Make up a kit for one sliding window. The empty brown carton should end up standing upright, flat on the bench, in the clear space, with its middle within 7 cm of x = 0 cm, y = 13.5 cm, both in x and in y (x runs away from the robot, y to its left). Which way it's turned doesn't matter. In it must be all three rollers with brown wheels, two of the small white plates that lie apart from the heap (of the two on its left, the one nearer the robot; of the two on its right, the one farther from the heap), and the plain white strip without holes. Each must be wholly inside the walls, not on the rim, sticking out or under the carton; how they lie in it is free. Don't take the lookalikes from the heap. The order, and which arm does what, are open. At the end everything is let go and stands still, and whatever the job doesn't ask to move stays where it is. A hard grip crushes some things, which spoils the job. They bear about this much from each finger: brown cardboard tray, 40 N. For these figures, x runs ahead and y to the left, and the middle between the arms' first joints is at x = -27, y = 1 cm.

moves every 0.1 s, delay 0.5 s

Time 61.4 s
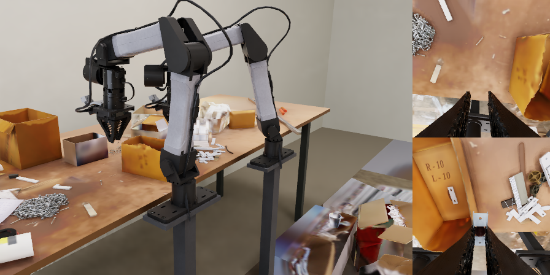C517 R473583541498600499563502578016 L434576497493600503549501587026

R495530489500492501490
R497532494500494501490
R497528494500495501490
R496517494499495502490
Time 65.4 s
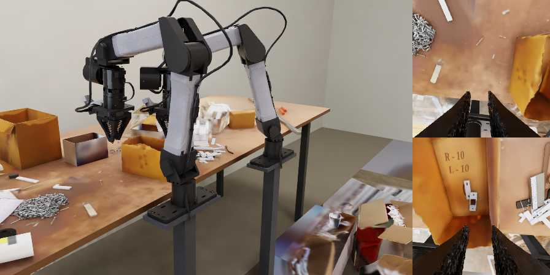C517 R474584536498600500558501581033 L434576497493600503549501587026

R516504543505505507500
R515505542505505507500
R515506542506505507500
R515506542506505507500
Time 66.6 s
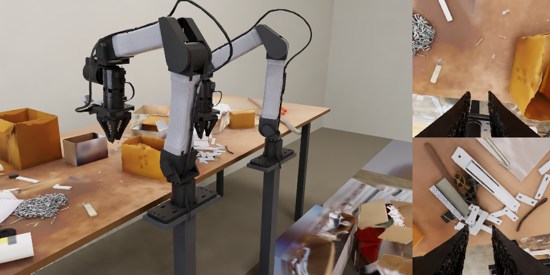C517 R498595571498600505577499564033 L434576497493600503549501587026

R505500528507501505500
R508501529506502505500
R506499523506502504500
R504499519505501503500
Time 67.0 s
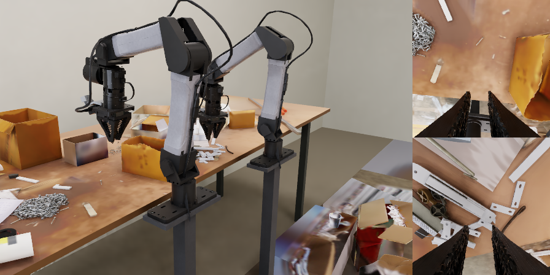C517 R506601584497600506582499557033 L434576497493600503549501587026

R503498517505501503500
R504499517504502503500
R505500516504502502500
R504500514503502502500
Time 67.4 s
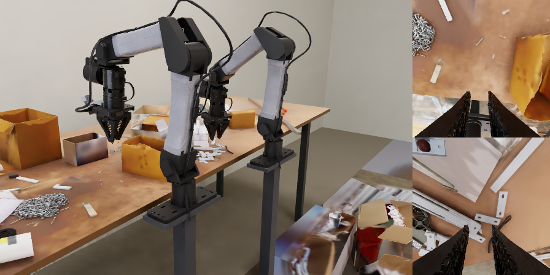C517 R509603590495599509584499555033 L434576497493600503549501587026

R503500513503501502500
R504501513503502502500
R504502512503502502500
R503502510
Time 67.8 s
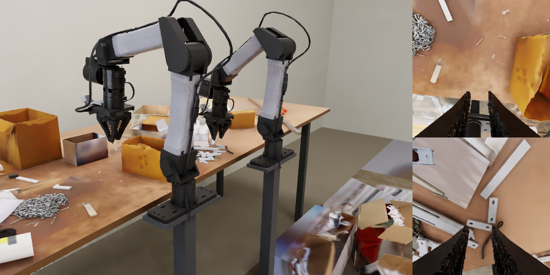C517 R510603593494599511584500554033 L434576497493600503549501587026

R501500508
R500499506
R500499505
R500499505
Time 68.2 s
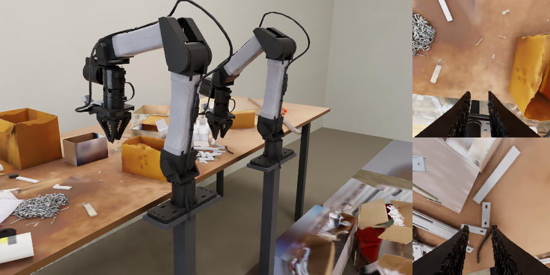C517 R511604596493599512585500553033 L434576497493600503549501587026

R500499505
R500499504
R500499503
hold
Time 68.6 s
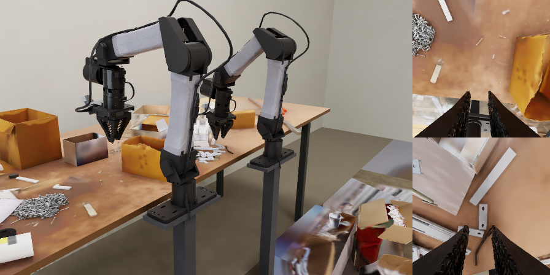C517 R512604597492599513585500553033 L434576497493600503549501587026

hold
hold
hold
R500507501
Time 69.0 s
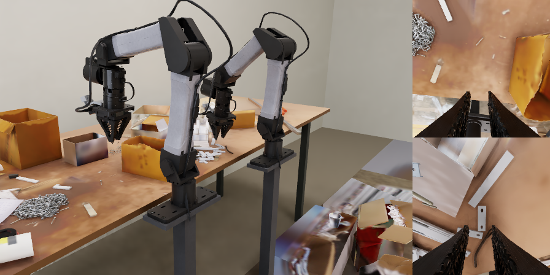C517 R512604598492599514585500552033 L434576497493600503549501587026

R500512502
R501516502
R500514503
R498512503
R497510503
R498511502
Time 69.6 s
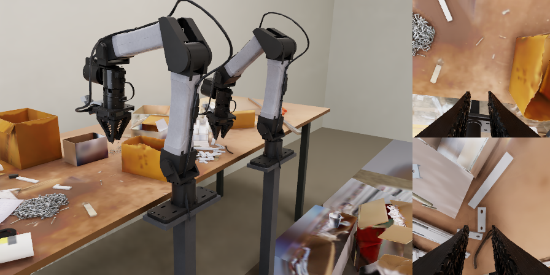C517 R512605598491599514585500552033 L434576497493600503549501587026

R499511501
R499510501
R499509501
R499506501
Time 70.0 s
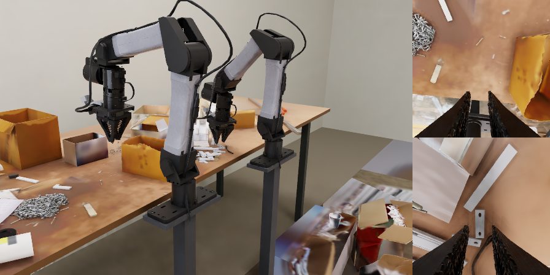C517 R512609598491599514585500552033 L434576498493600503549501587026

R499505501
R499505500
R499505500
R499505501
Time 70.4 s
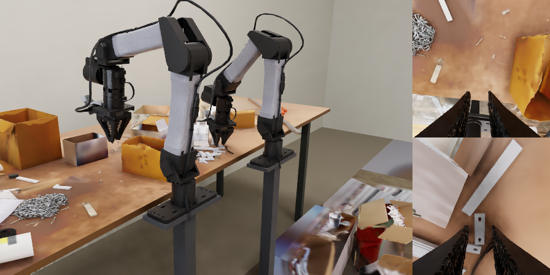C517 R512612598491599514585500552033 L434576498493600503549501587026

R499505501
R499505501
R499505501
R499505500499500500481
R499505501499500500481
R500505500499500499490
R502505499
R502505499
R502505499
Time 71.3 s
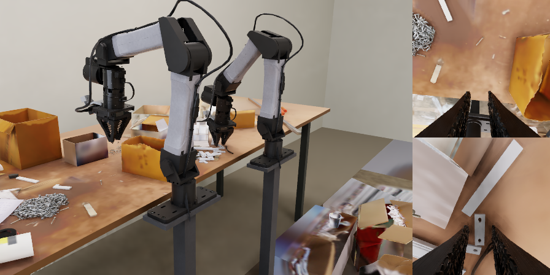C517 R512612598491599515585500553025 L434576497493600503549501587026

R502505499499500498494
R502505499499500498494
R502505498
R503505498
R503505498
R503505498
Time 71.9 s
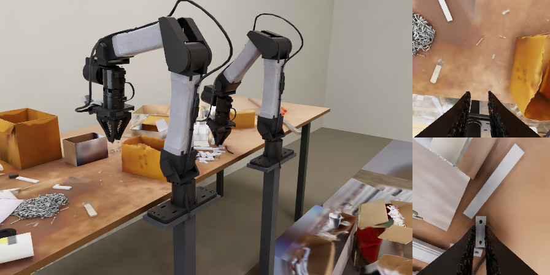C517 R511612599490598515585501553013 L434576498493600503549501587026

R503505498
R503505498
R503505498
R503505498
R503505498
R503505498
R503505498
R503495498
R503484498
R498472491498497497500
R493460486498494497500
R485458478499493498500
R483463468499493498500
R486471461498494496500
R488473461498497496500
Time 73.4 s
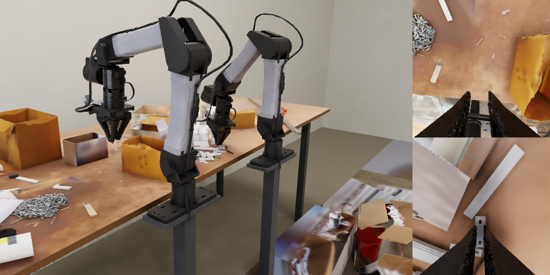C517 R512611598491599513585500553012 L434576498493600503549501587026

R487472464498499496500
R485470466499500497500
R485470467499500497500
R487472466499500497500
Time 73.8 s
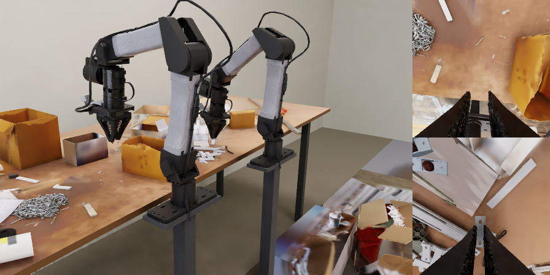C517 R504602591490599511578501562012 L434576498493600503549501587026

R488475466499500496500
R489477465499499495500
R489478466499499494500
R489478466499499494500
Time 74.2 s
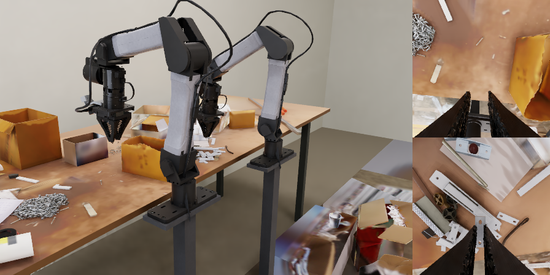C517 R497596579490599509573501568012 L434576498493600503549501587026

R489477466500500494500
R489478466500500494500
R490479466500499494500
R491480467500499494500
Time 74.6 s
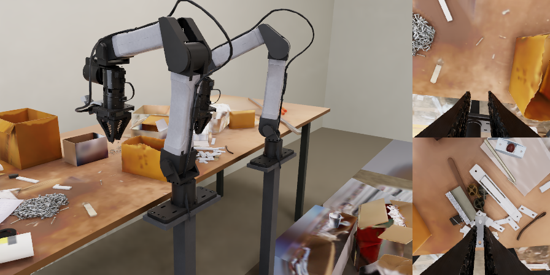C517 R490591568490599506568502573012 L434576498493600503549501587026

R491482466500499494500
R490483465500499494500
R490485464499498494500
R490487464499498494500
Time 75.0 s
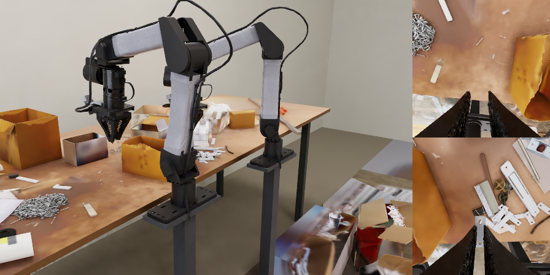C517 R483586556491600504564502577012 L434576497493600503549501587026

R490491464499498494500
R490493462499497494500
R492501463498497494500
R493507465498496494500
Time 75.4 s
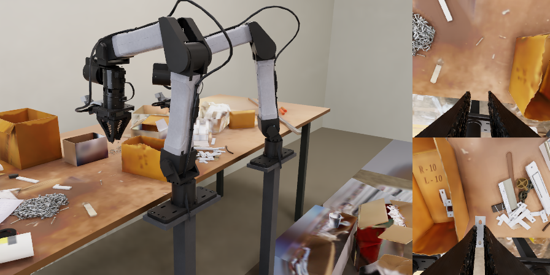C517 R475582545493600503559502581012 L434576498493600503549501587026

R498519474498496493500
R499526480497495494500
R501529487497497496500
R501529490498498498500
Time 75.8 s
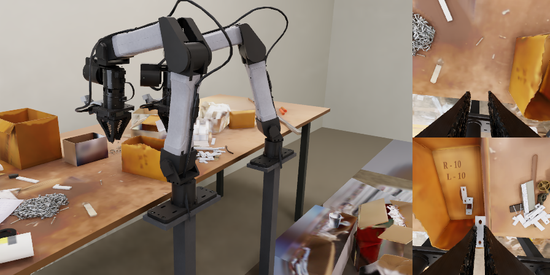C517 R468582534494600502553501585012 L434576498493600503549501587026

R503527492
R501517492
R500513492
R500511492
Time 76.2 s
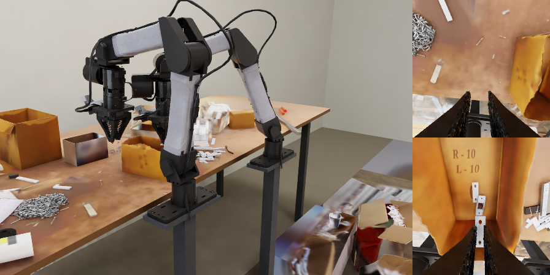C517 R467591528499600501550499587012 L434576498493600503549501587026

R503513492
R505513493
R504512493
R504510493
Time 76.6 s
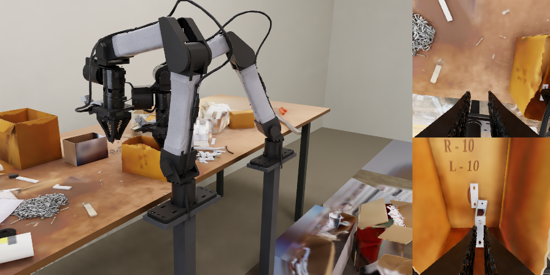C517 R467598528500600501550499587012 L434576498493600503549501587026

R504510493
R505510493
R505507493
R505504493
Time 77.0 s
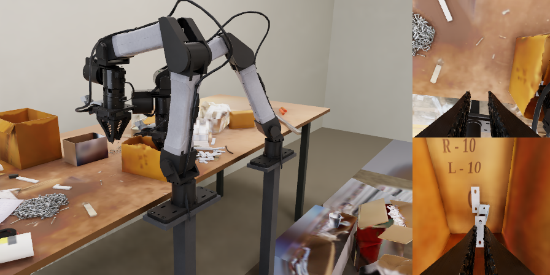C517 R466601528499600501550499587012 L434576498493600503549501587026

R505502493
R505501493
R505501494499499498515
R504500497499499498515
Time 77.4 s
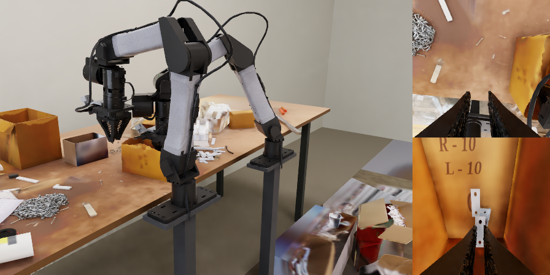C517 R466604528499600501550500587012 L434576498493600503549501587026

R503499499500500499509
R503499501
R503499501
R503499501
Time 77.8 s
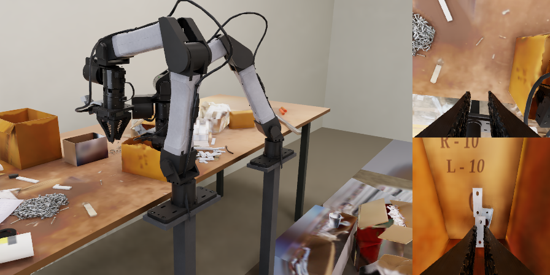C517 R467605526499600500549500587017 L434576498493600503549501587026

R503499501
R503499501
R503500501
R503499501
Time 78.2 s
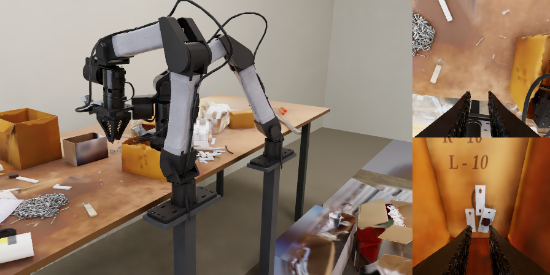C517 R467605526499600499548501588026 L434576498493600503549501587026

R502499501
hold
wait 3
R500481501
R500464501
